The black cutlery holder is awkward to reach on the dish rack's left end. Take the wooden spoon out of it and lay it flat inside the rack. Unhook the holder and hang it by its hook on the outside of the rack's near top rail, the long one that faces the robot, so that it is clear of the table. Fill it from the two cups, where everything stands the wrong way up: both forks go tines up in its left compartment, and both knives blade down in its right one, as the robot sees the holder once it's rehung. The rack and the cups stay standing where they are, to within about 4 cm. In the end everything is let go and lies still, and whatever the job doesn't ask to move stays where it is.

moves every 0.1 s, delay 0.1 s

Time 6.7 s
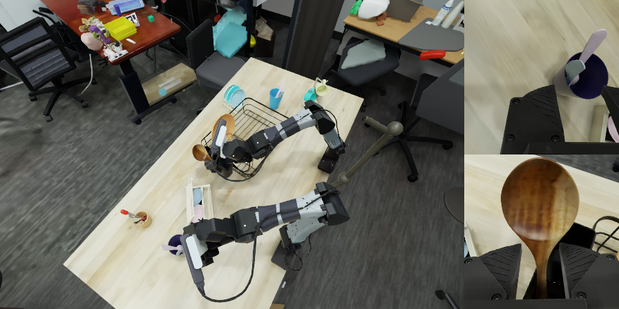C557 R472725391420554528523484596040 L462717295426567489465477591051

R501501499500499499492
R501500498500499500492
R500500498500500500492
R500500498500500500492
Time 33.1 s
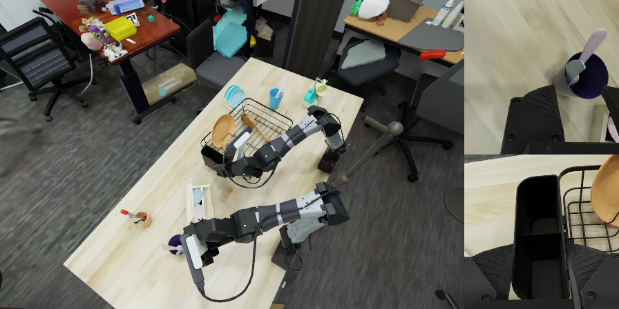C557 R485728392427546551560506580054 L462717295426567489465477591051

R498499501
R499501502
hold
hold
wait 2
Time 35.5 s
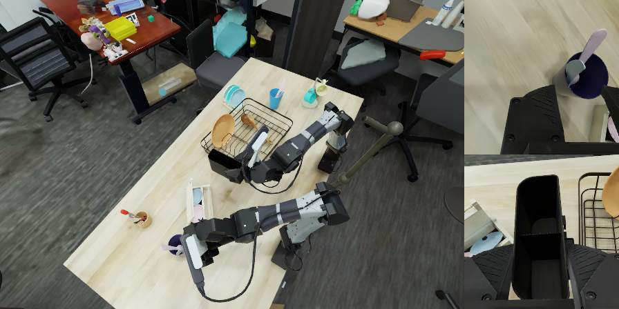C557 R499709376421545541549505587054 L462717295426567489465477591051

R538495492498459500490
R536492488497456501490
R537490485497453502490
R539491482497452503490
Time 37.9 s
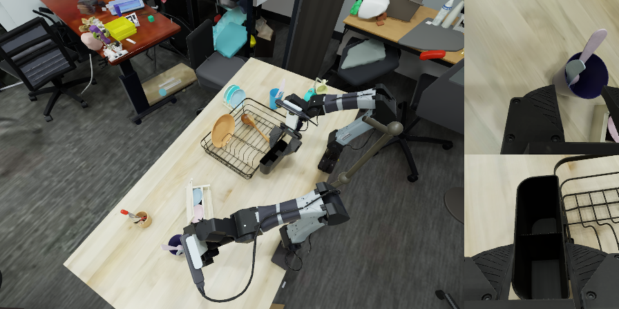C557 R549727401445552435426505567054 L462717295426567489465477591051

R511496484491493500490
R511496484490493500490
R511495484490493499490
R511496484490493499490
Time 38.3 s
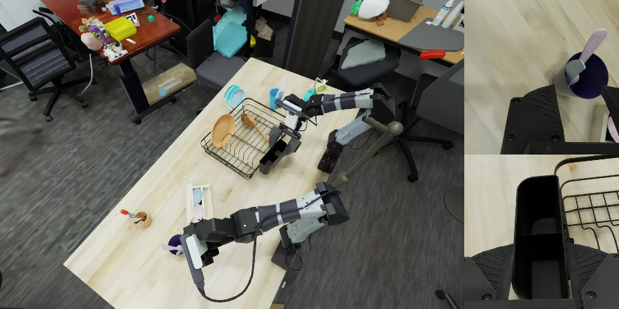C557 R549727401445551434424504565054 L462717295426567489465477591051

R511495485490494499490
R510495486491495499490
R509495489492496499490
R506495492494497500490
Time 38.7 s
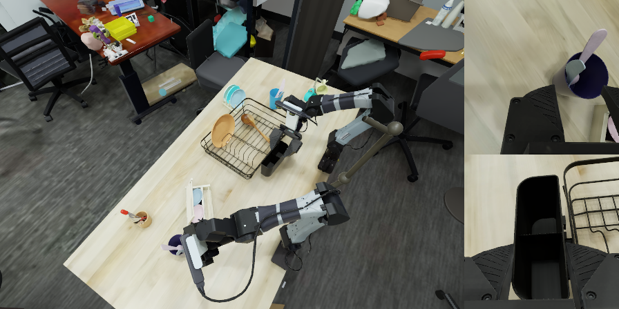C557 R550727399448549430422508563054 L462717295426567489465477591051

R503496495496498500490
R501498497
hold
hold
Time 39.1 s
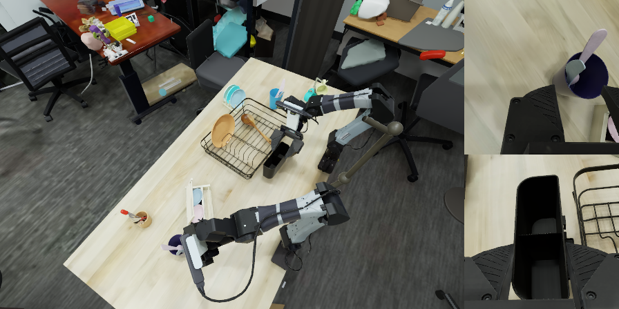C557 R552726397450545426421510560054 L462717295426567489465477591051

hold
hold
R495500504
R492500507
R490498508
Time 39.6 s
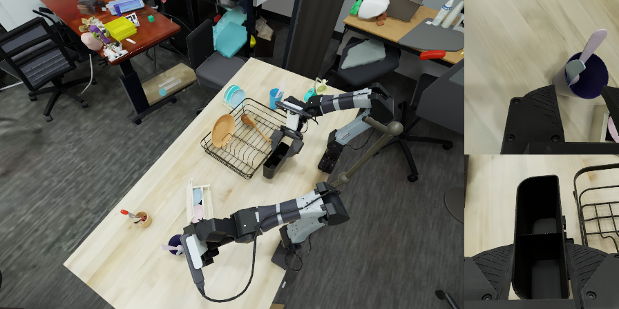C557 R552727397451546426421512560054 L462717295426567489465477591051

R490494507501500503490
R489490507502500504490
R488490507501500504490
R487491508501500504490
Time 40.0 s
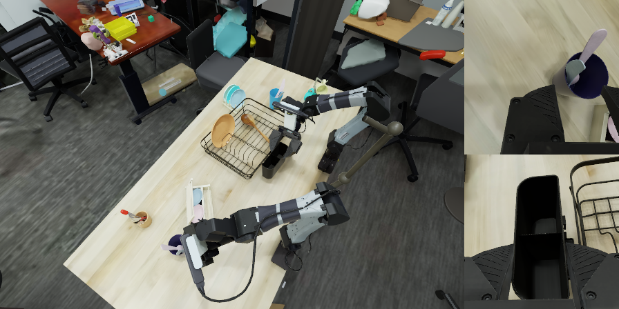C557 R550728399451546426421513560054 L462717295426567489465477591051

R487491509501500504490
R489491507501500504490
R491490505501500504490
R494491503501500504490
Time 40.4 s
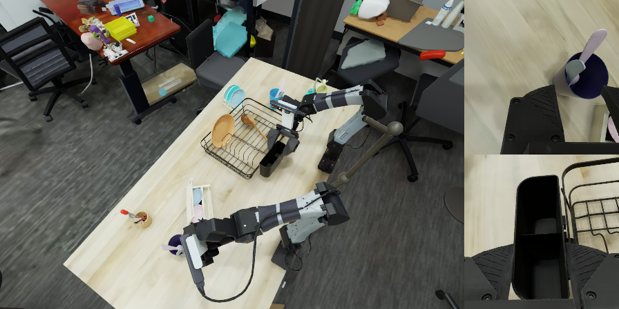C557 R548728400451546426421513560054 L462717295426567489465477591051

R494491503501500504490
R494491504502500503490
R494492504502500503490
R494493503501500503490
R496497502
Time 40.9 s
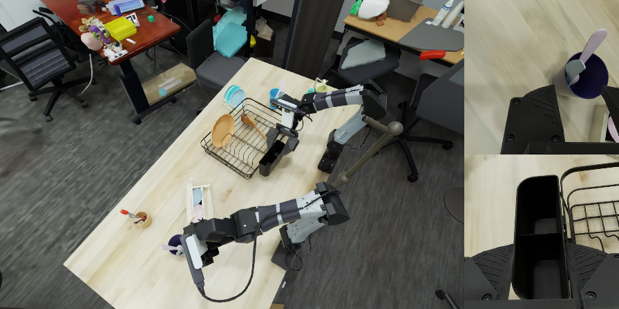C557 R547726401450546426421512560054 L462717295426567489465477591051

R499500501
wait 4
R500505500 L498500501500496499500
R500510500501500501490 L496501502500491497500
R501515500 L493502503501484496500
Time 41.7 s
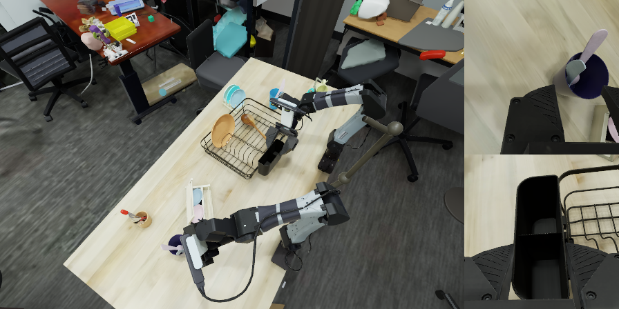C557 R546726401450545426421510560054 L462717295427567487464477590051

R503520500502500502490 L491501503501479495500
R503518500 L489505497500480496500
R502513500 L488510490499482497500
R501508501 L489513486499487498500
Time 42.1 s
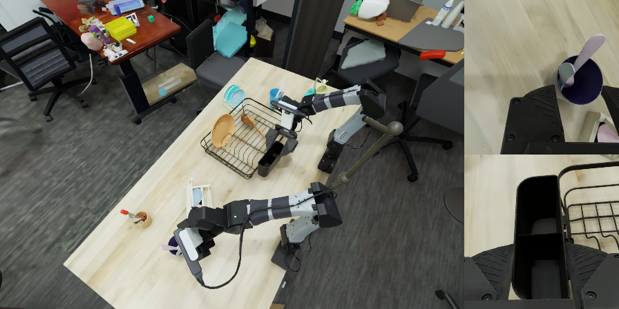C557 R546729401449544426420509560054 L458719297432570479452479585051

R502507501 L489512488499491499500
R502507501 L487505491499495502500
R502507500 L486501493499496503500
R502507501 L488500494499497503500
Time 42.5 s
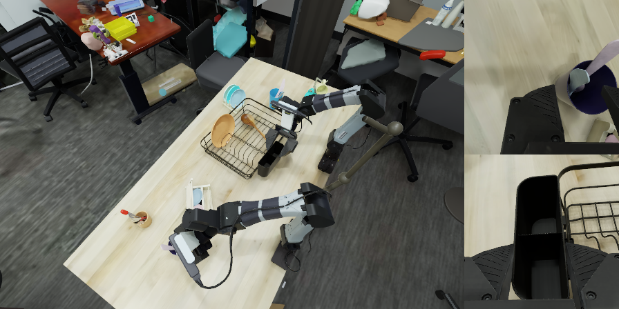C557 R546729401449544426420508560054 L456724295436573475445481581051

R501505501 L489501493499497502500
R501504501 L489501493498497502500
R501503501 L489502492498498502500
R501503501 L490502492499497502500
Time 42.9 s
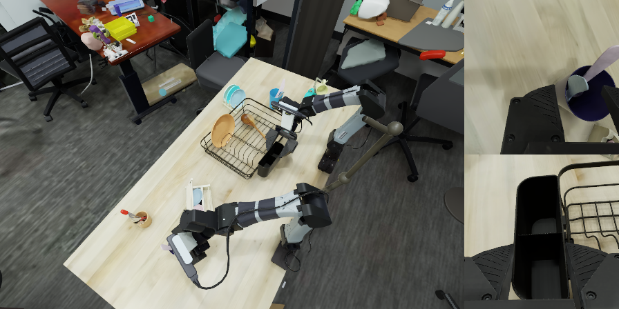C557 R547730401449544426420507560054 L454726295436573475445480581051

R501503501 L492500493499497502500
R501502500 L494499494499498502500
R501502500 L495499495
L495499495
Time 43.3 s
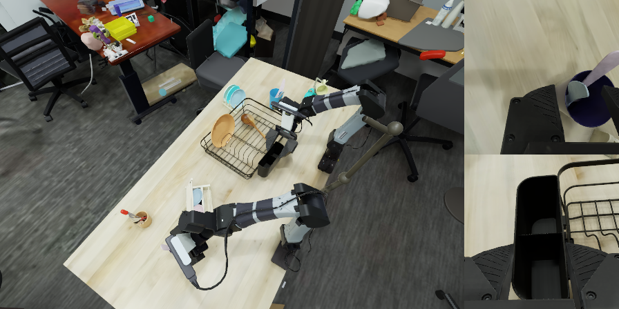C557 R547731401449544427420507560054 L453726294435572474445480581051

L496500495
L497500495
L498500496
L498499497
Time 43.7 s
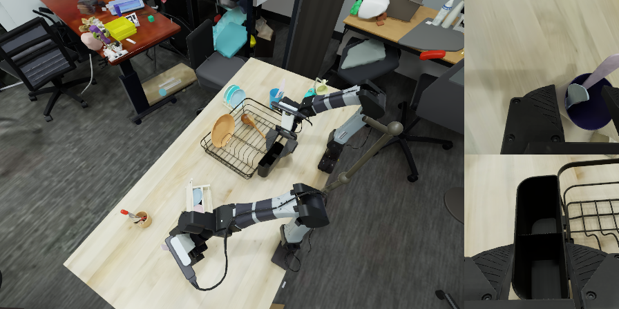C557 R547731401449545427420507560054 L452726294435571474445480581051

L498498498
L499498498
L499498499
L499497500
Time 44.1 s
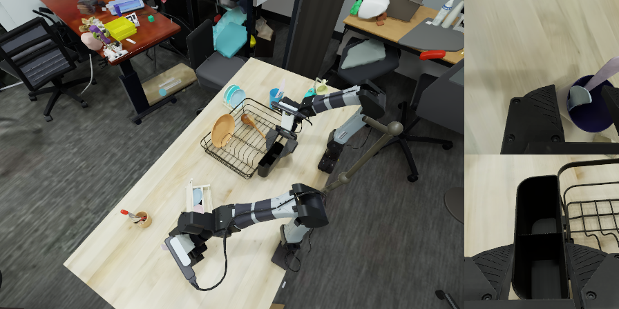C557 R547731401449545427420507560054 L452726293435571473444480580051

L499498500
hold
hold
hold
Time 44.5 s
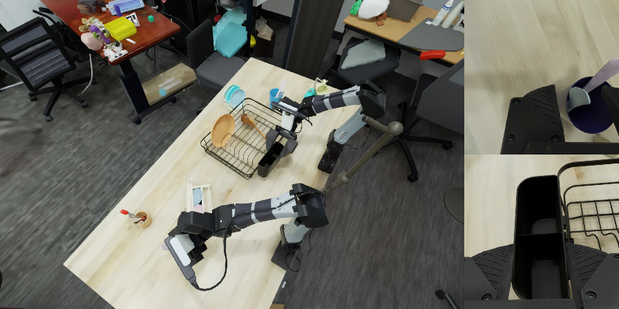C557 R547731401449545427420507560054 L452726293435571472444480580051

R501501500500500499525 L500500500500500500460
R501501500500500499525 L500500500500500500460
R501500500499500499519 L500500500500500500469
L500500500500500500489
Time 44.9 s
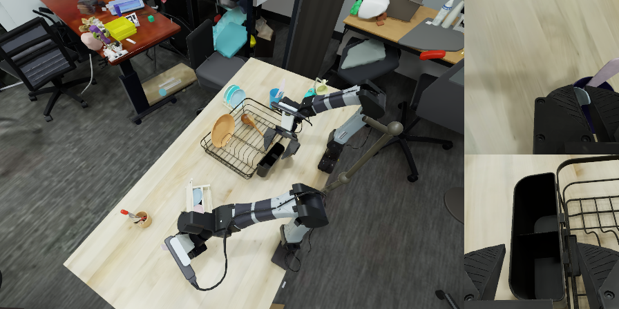C557 R547731401449546427421508561077 L452726293435571472444480580006

R500498499
R500498499
R499497499
R499480499 L501485504497500500499
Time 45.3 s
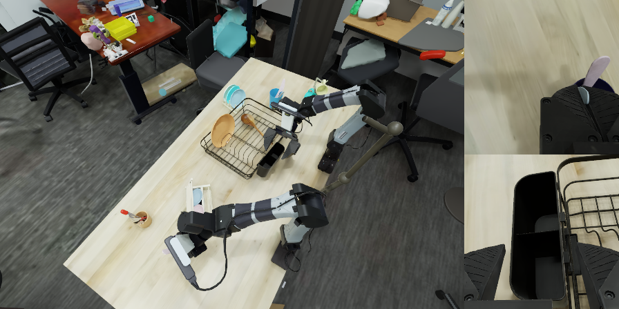C557 R547731401449546427421508561077 L452726293435571472444480580002

R499462499 L502469508495499501499
R493451505493505498500 L503447514491499501499
R488447511488511496500 L507434519488499501499
R485459517480517490494 L512429521487498500499
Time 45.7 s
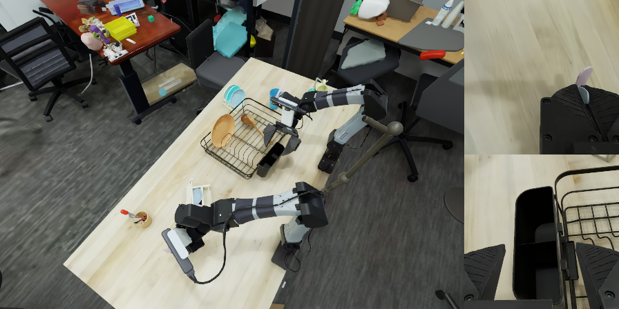C557 R545723403448545428423510562077 L449715295433567468444483581001

R482469520475521486494 L517431518487497500499
R479470522472523486493 L517456527498500501499
R476468523471523487500 L514481539509504502499
R478466524469522489494 L509505553520510503499
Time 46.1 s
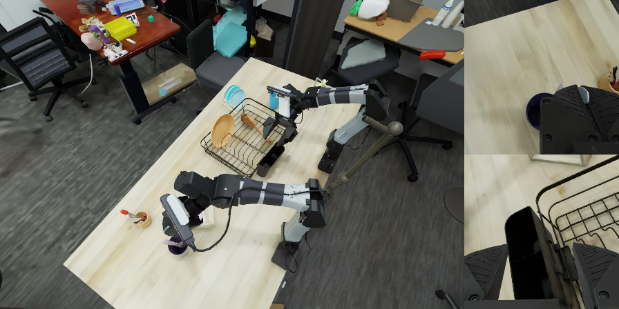C557 R541716409438538432442536573069 L448692304428559464446484583001

R480466524468521489500 L504510565527514507499
R483465524467519490494 L503509573532517510499
R485462524467518491500 L501505578535519512499
R488460524467516491494 L503498581536520512499
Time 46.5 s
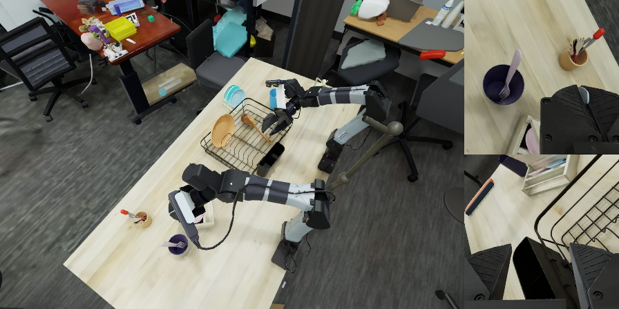C557 R535710418427528437467566567062 L449695321422561486456462582001

R490458524466515492500 L506493582537522512499
R493457523466513492494 L514488582537524511499
R496458521465512492500 L521484581537525510499
R499457520465510493494 L529481580537527508499
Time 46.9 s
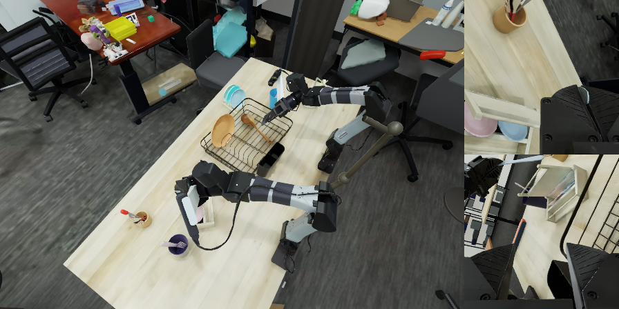C557 R533702426420517443489589543054 L451698342417553519474434570001

R502457520464509493500 L535478580537528507499
R500460515470507495500 L544478575535530505499
R498464510477506498500 L551477571534531503499
R498472504487504501500 L560476565532533502499
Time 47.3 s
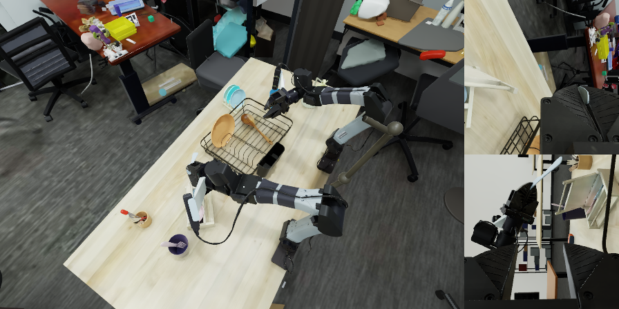C557 R533694432415507447503600509050 L460696362424538553490413548001

R499479502495503503500 L567475561531535501499
R499483502500502504500 L575476555529537500499
R499486502502502505500 L580477551527538499499
R499487502504502506500 L582478552524535500499
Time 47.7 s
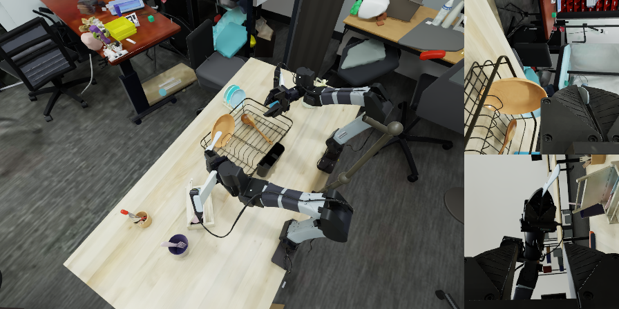C557 R532691432415504448507600497050 L476694379444520580498403523001

R499487501505502506500 L581478554522532500499
R499489501504502506500 L567480551516523501499
R499492502503502504500 L551483544511513502499
R499496503502502502500 L528488526507506502499
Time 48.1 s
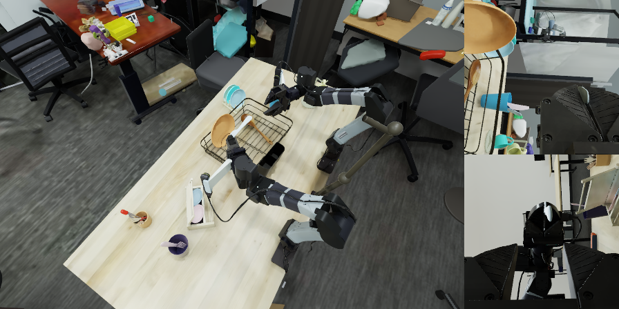C557 R533689432415502448503600499050 L498690397470505595500400505001

R499500502 L511496511504501501499
hold
hold
L503501500
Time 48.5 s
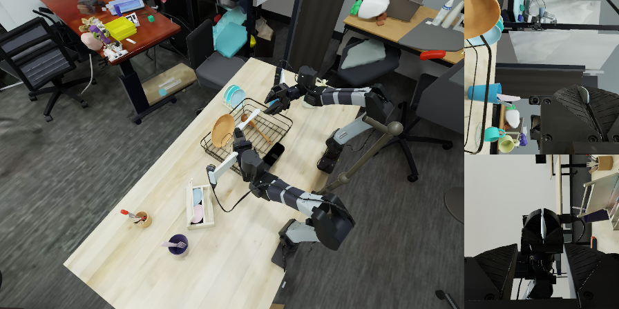C557 R532688433414501449501600500050 L502688402473501596500400501001

L504502500
L504503500
L504504500
L503503500
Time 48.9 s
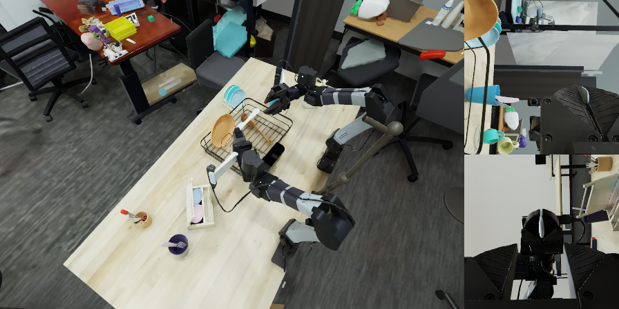C557 R532688433414501449502600500050 L502688402473500596501400500001

L503501500
hold
hold
hold
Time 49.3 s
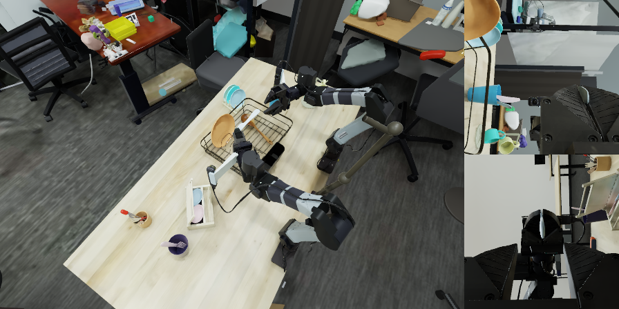C557 R532688433414502449502600500050 L502689402473500596501400501001

R490500492500502501500
R482500485499504502500
R477501481499505502500
R481501487498506501500
R482499495498506501500
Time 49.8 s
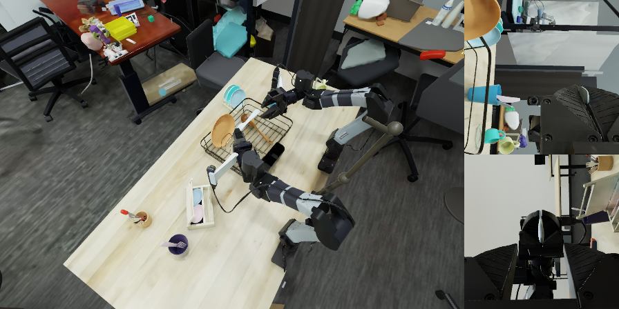C557 R528689427413502450501600501050 L503689402473500596501400501001

R483499499498505501500
R483500498498503501500
R484500498
R486498498
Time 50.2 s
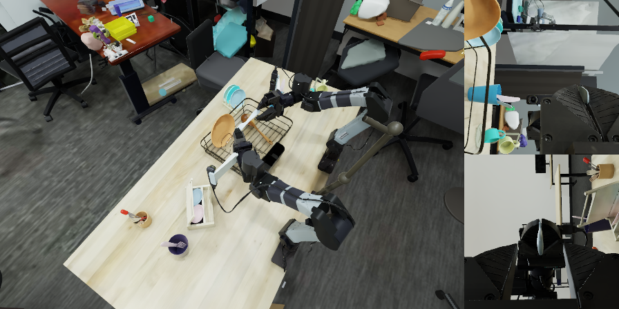C557 R524690425412502453502600500050 L503689402473500596501400501001

R487494498
R487492497
R486491497
R489490498
